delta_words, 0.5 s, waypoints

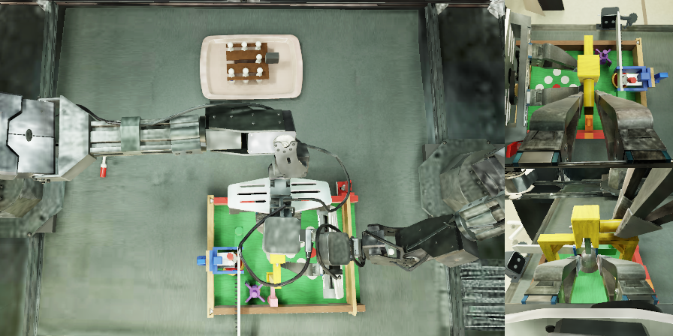R 59 734 -18, -91 41 -6, -5 3 100, 21. L 51 680 16, 1 81 -58, -100 0 -1, 11. Camera 858, 2 98 18, 100 -2 0

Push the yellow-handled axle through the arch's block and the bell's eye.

R near 1 tipaway 0 open 13 L left 1 near 6 cw 1 close 11
